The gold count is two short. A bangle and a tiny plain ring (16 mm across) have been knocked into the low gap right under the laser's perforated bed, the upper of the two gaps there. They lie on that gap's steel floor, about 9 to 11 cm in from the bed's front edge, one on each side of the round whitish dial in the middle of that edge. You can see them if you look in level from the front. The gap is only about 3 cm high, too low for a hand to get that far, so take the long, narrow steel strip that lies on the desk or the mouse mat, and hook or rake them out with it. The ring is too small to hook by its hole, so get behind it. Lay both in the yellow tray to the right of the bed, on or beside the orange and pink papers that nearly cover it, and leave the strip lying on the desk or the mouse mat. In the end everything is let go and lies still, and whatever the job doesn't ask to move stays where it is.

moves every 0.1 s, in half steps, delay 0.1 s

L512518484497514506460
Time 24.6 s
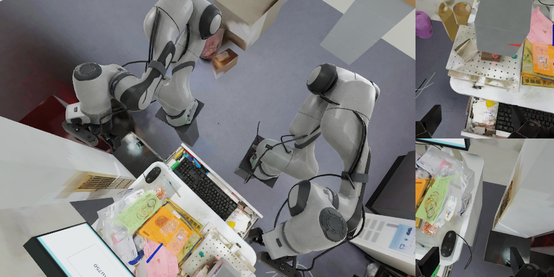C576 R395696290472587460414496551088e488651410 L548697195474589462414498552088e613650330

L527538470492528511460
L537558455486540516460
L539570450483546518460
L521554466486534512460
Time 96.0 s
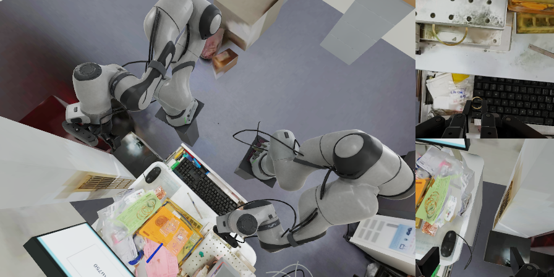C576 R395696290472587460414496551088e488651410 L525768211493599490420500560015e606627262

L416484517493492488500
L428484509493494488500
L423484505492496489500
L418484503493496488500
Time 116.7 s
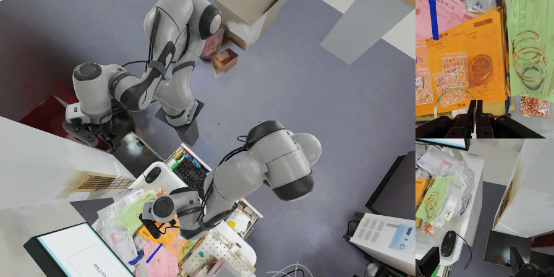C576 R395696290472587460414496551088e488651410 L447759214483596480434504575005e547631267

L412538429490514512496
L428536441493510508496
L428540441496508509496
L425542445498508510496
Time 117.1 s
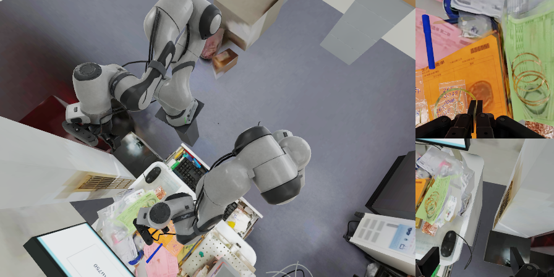C576 R395696290472587460414496551088e488651410 L438762205476594476438504579005e539636264

L425540445499508512496e448552444
L432542448501508511496e452550444
L446548458502506508496
L456552469
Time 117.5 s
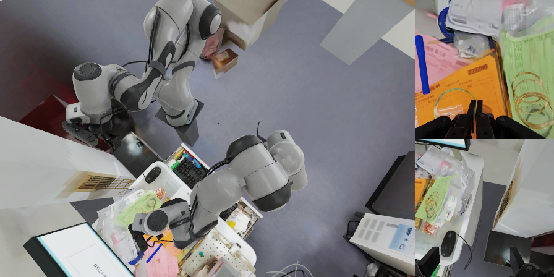C576 R395696290472587460414496551088e488651410 L431764200471593477441501581005e535640260

L463552481
L467548488
L469544489
L474542489
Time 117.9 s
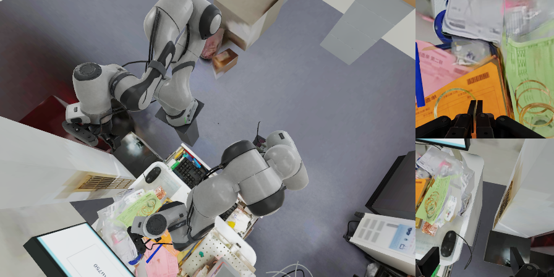C576 R395696290472587460414496551088e488651410 L428768197469593477442501582005e532643257

L476538488
L481538490
L482540492
L485536492
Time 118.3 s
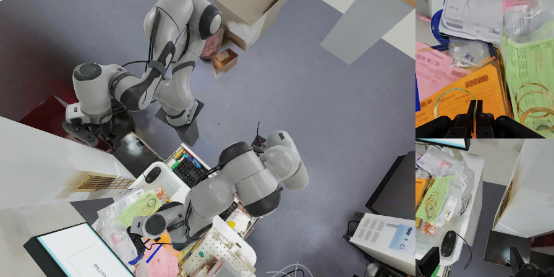C576 R395696290472587460414496551088e488651410 L427770197469592477442501582005e530645256

L486532494
L486528494503500501522
L486526494503500501522
L486524494501500502520
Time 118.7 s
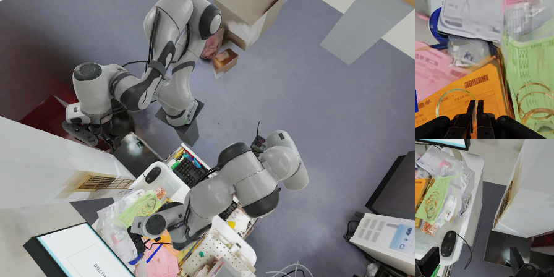C576 R395696290472587460414496551088e488651410 L427771196469592477442501582011e529646256

L486524494503498501511
L488524495
L491518496
L494510497
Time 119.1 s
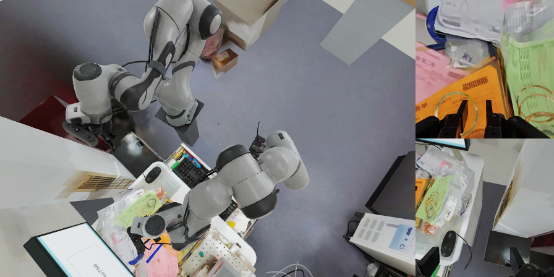C576 R395696290472587460414496551088e488651410 L425774196469593478442500582027e528647255

L496502500
L498496501
L502494504
L504496503
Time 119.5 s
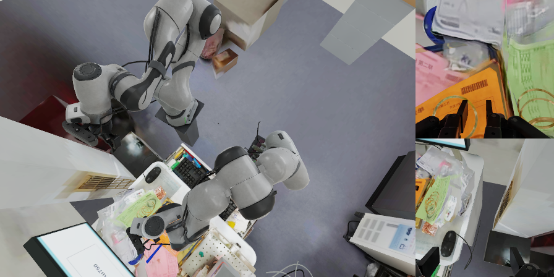C576 R395696290472587460414496551088e488651410 L424775195469593478442500582027e527649254

L504498503
L504498503
L504498503
L504498503
L504498503
L504498503
L504498503
L504498503
L504498503
L504498503
L504498503
L504498503
L504498503
L505498502
L505500502
L507500501
L505500502
L504500500
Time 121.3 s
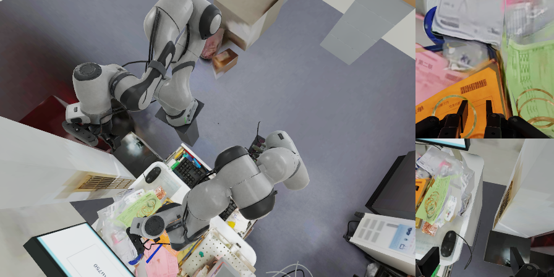C576 R395696290472587460414496551088e488651410 L424774196469593478442499581027e527648254

hold
hold
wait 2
L505472504
L509444509
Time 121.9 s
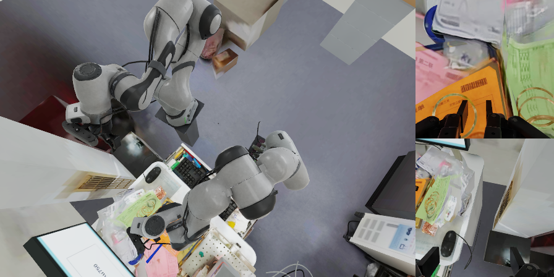C576 R395696290472587460414496551088e488651410 L425774196469593478442499581027e528647254

L527432529
L545430546
L561438560
L556456554
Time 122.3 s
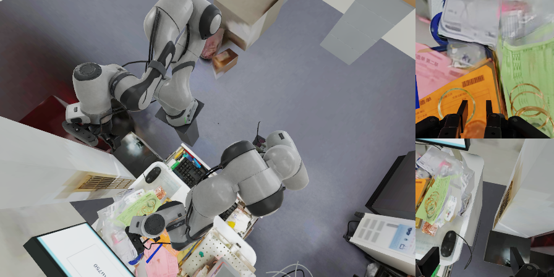C576 R395696290472587460414496551088e488651410 L427766199469592478441499581027e533642257

L560460554
L560458554
L561454556
L552458547
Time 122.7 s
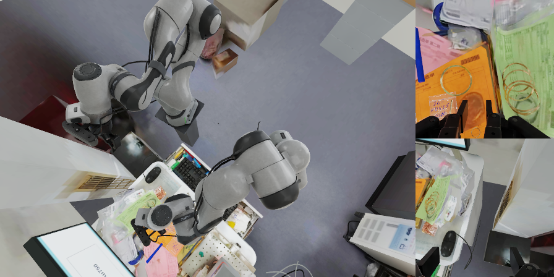C576 R395696290472587460414496551088e488651410 L435760208469593479441499581027e541635263

L546460544
L542464537
L535470531
L530474527
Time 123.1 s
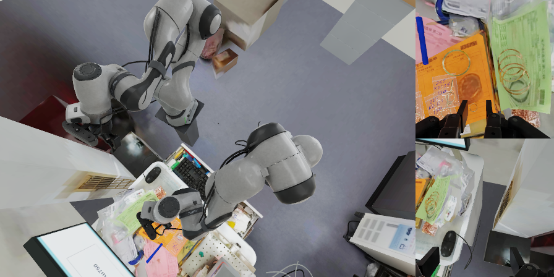C576 R395696290472587460414496551088e488651410 L442755215469593479441499581027e549630266

L523476522
L517478516
L511480512
L510482510
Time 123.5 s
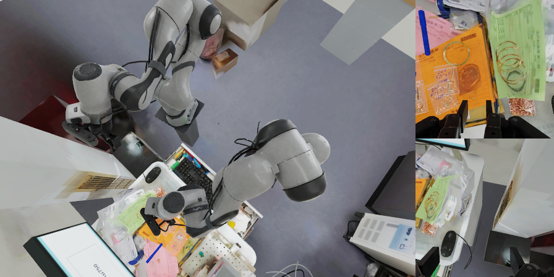C576 R395696290472587460414496551088e488651410 L446752219470593479441499581027e555628268

L507484510
L507484510
L504484507
L501486502
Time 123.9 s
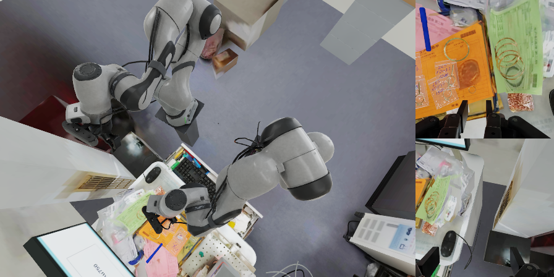C576 R395696290472587460414496551088e488651410 L448751221470593479441499581027e557627268

L497488499
L495490496
L493492495
L493492495
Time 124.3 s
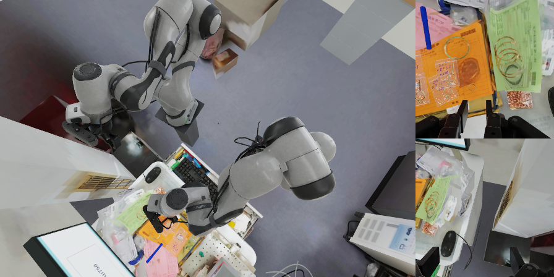C576 R395696290472587460414496551088e488651410 L448750221470593479441499581027e559626269

L493494495
L494494497
L494496497
L494498497
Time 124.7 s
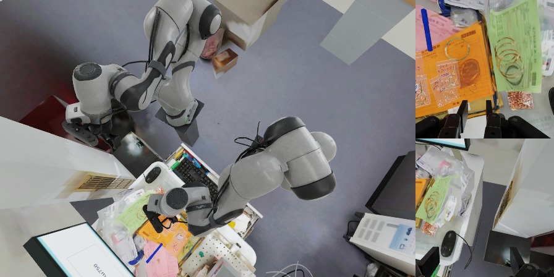C576 R395696290472587460414496551088e488651410 L448749221469593478442500581027e559626269

L494498497
L494500497
L495500498
L496502497
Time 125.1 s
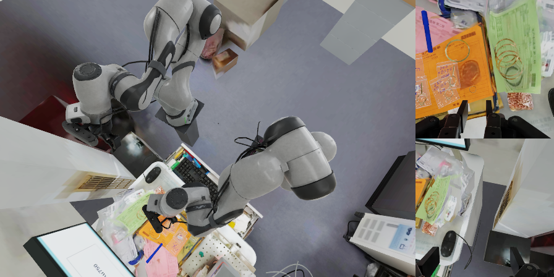C576 R395696290472587460414496551088e488651410 L448749221469593478442500581027e559626269

L497504499
L497504499
L499504498
L499504498
L497504499
L497504499
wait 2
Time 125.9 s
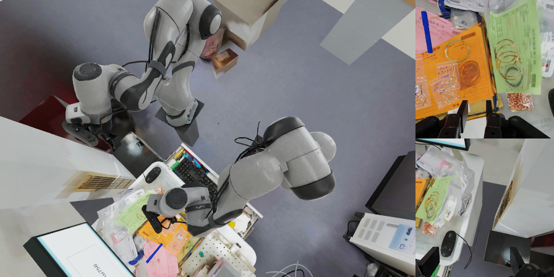C576 R395696290472587460414496551088e488651410 L448749221469593478442500581027e559626269

hold
hold
hold
hold
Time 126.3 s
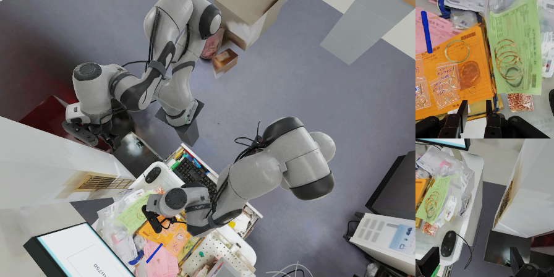C576 R395696290472587460414496551088e488651410 L447749220469593478442500581027e558626268

hold
hold
hold
hold
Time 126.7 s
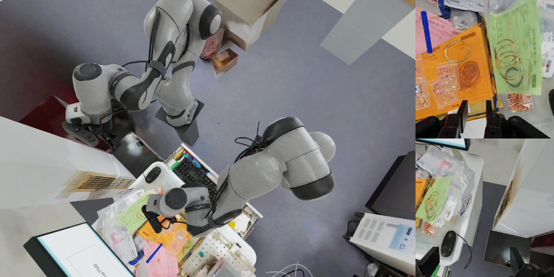C576 R395696290472587460414496551088e488651410 L447749220469593478442500581027e558626268

hold
hold
hold
hold
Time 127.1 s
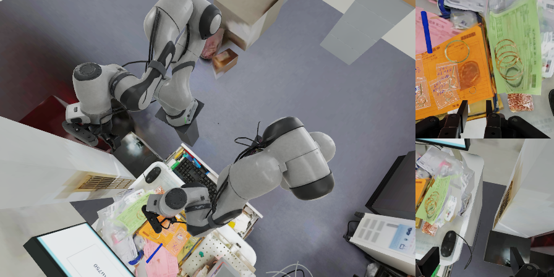C576 R395696290472587460414496551088e488651410 L447749220469593478442500581027e558626268

hold
hold
hold
hold
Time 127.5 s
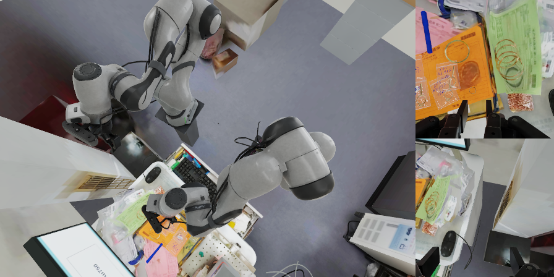C576 R395696290472587460414496551088e488651410 L447749220469593478442500581027e558626268

done
